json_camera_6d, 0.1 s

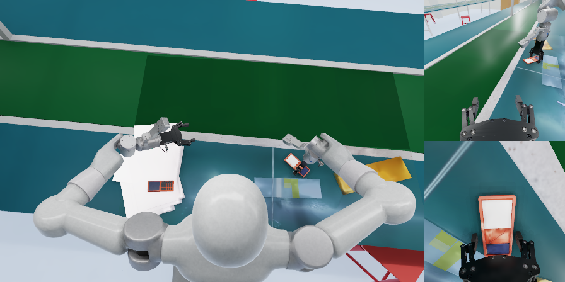R 424 126 1356, -2 38 92, 71 -65 28, 69. L -97 -35 1189, 88 -22 43, 39 85 -35, 69. Camera 1308, 2 -38 -92
{"right": {"position": [0.424, 0.126, 1.356], "rotation": [-0.707, -0.658, 0.261, 0.707, -0.649, 0.280], "gripper": 0.069}, "left": {"position": [-0.097, -0.035, 1.189], "rotation": [0.285, -0.472, -0.834, 0.389, 0.852, -0.350], "gripper": 0.069}}

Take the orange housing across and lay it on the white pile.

{"right": {"position": [0.424, 0.125, 1.356], "rotation": [-0.707, -0.660, 0.255, 0.707, -0.647, 0.285], "gripper": 0.038}, "left": {"position": [-0.097, -0.035, 1.189], "rotation": [0.285, -0.473, -0.834, 0.390, 0.852, -0.350], "gripper": 0.071}}
